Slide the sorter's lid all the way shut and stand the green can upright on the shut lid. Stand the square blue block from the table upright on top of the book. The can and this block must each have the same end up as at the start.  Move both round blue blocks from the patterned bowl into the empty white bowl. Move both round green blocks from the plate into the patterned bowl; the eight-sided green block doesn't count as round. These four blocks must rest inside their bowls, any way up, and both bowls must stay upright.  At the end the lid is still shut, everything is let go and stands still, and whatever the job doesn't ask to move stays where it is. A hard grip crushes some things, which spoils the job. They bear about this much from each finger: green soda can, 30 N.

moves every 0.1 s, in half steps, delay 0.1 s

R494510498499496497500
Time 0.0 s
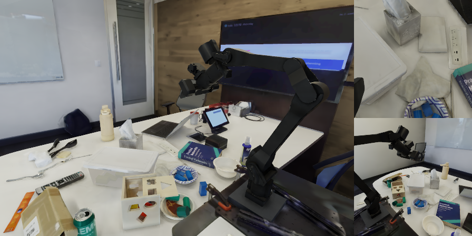C519 R514542447449565557574499567086

R482540490497484491500
R467580479496466482500
R459618463494450475500
R459642446492438472500
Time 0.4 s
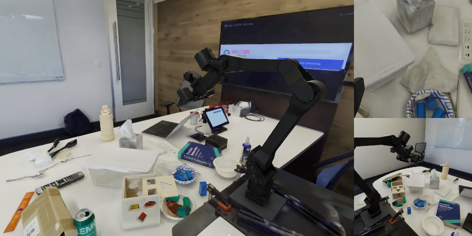C519 R510553444447571546562496578086

R466656430490432473500
R478656415491428476500
R491644406489430482500
R504628404489436488500
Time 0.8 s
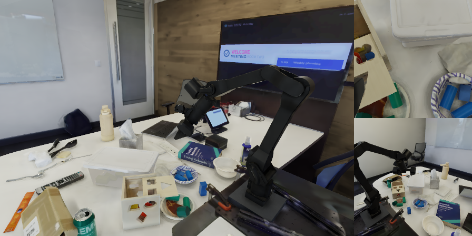C519 R505583429445582514518496598086

R512602413490444492500
R514574431492458497500
R512542458496474499500
R504518480498490499500
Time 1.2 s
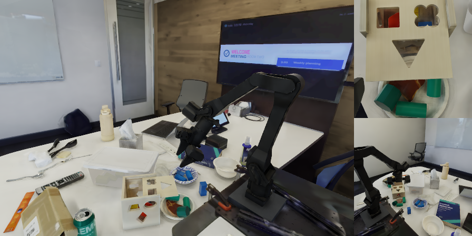C519 R507601413448585489483502599086

R501504496
hold
hold
hold
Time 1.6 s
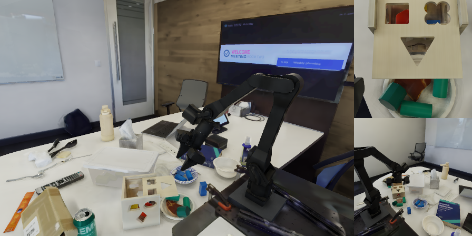C519 R508602411448585488481503598086

R502510501503500492500
R503524499503498486500
R504530499504498482500
R506524502503500484500
R504524501503500484500
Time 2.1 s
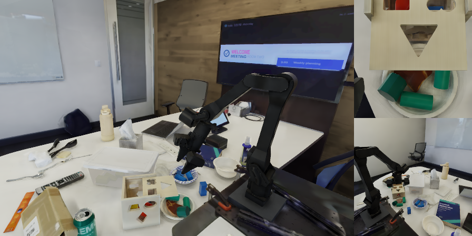C519 R509607411456589489480503598086

R504528499503500484500
R504530501506500483500
R504528501505500485500
R501516503503500491500
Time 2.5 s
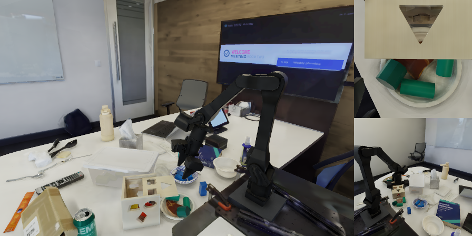C519 R510612411467594491480503598086

R502516501501500492500
R499522502501500490500
R500530500502500488500
R500530500504500489500
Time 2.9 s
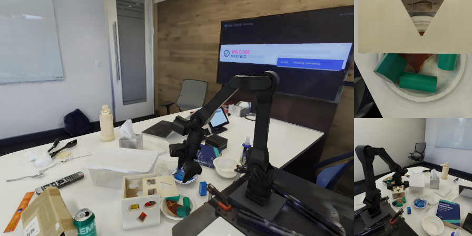C519 R510617411474596492480503598086

R500530500503502491500
R499518502502500494500
R499520502503500492500
R497524501503500491500
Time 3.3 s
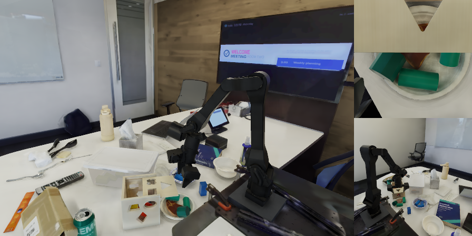C519 R510622411480598493481503598086

R496526499501500490500
R494522500
R488520498
R486516497
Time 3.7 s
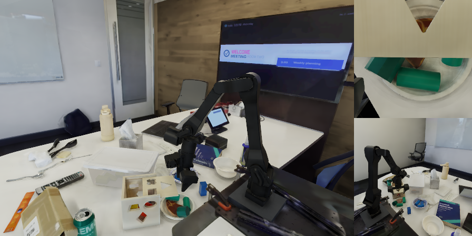C519 R510627411485599494480503598086

R480508496
R476502496
R472500495
R470498494
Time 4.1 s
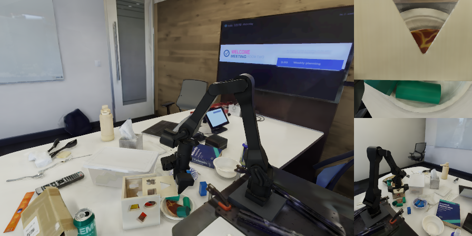C519 R506628410485599494480503598086

R470498494
R478498497
R480500498
R480500498
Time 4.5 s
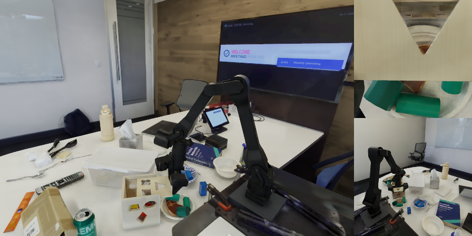C519 R501628409485599494480503598086

R478498497
R480500496
R482500496
R484500499
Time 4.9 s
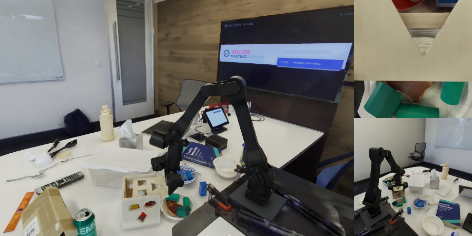C519 R497628409485599494480503598086

R488500498
R490500499
R490500499
R490500499
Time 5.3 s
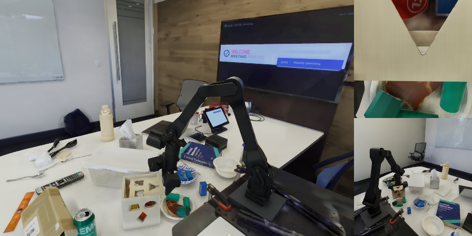C519 R494628408485599494480503598086

R490498499
R490500499
R491500497
R492500499
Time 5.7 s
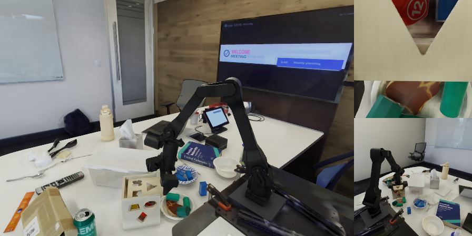C519 R492628408485599494480503598086

R492500499
R492500499
R492500499
R492500499
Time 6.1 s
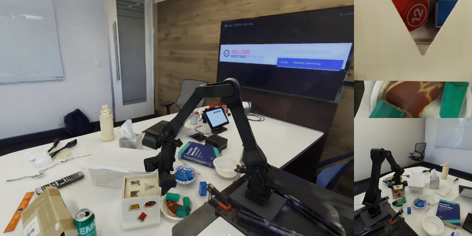C519 R490628407485599494480503598086

R490500499
R490500499
R494500500
hold
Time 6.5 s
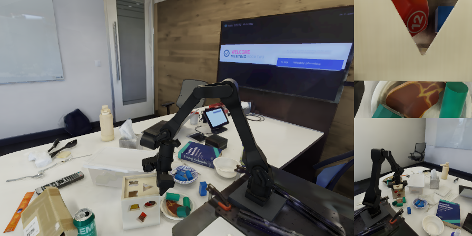C519 R489628407485599494480503598086

hold
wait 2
R502488501
R502476501
R502468501
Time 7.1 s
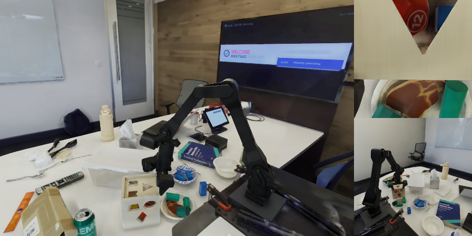C519 R489627407486599494480503598086

R502468501
R504468501
R502468501
R502468501
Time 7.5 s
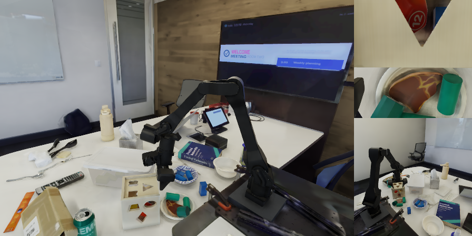C519 R489621407486599494481503598086

R503474499
R500486500
hold
hold
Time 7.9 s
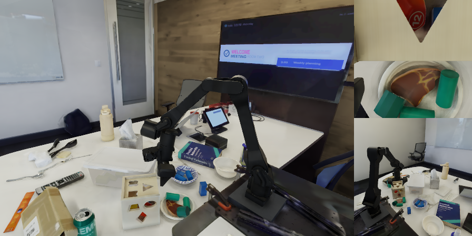C519 R490618407486599495481503598086

hold
R490498499501498504500
R461498489497492508500
R427496478496484511500
R397496462492476516500
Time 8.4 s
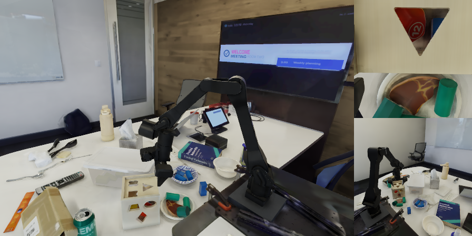C519 R485617406482598493478503597086

R377500446491470520500
R368502435491468522500
R368504422491466522500
R377504415491466522500
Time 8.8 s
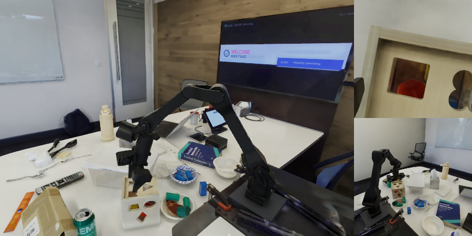C519 R460618395472594483458504591086

R392506412489468522500
R414508421490472518500
R439506436493478515500
R465504461497488509500
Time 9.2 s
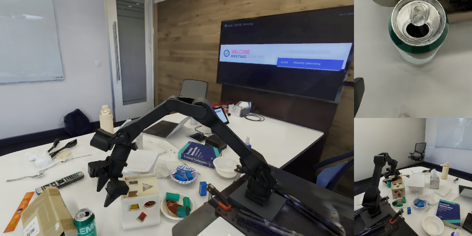C519 R440620379464588469440504580086

R487502483499494504500
hold
hold
hold
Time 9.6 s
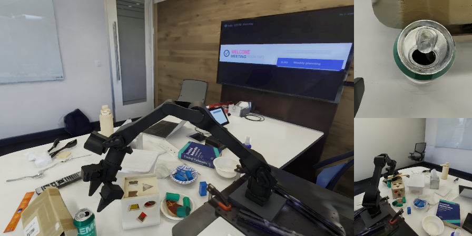C519 R437621376463587467436502577086

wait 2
R496512499
R489522496
R487526496
R491520497
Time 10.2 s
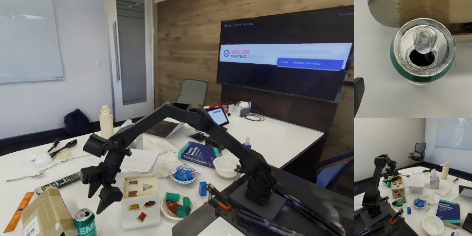C519 R436624376463587467436503577086

R489520496
R489522494
R488522492
R489520494
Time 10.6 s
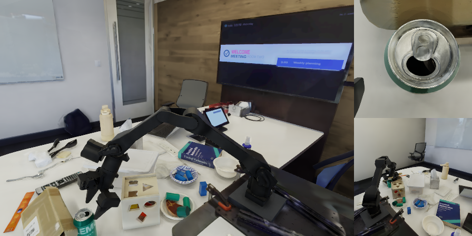C519 R434628374463587467436502577086

R489516496
R491516495
R491514495
R494512494
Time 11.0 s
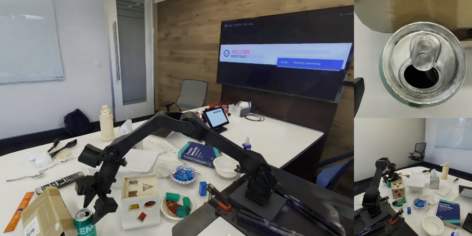C519 R432632373463587467436502577086

R493510496
R495512496
R495508496
R497508497
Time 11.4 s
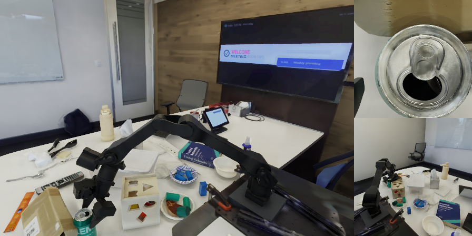C519 R431634372463587467436502577086

R494506498
R497508497
R495506496
R496508499
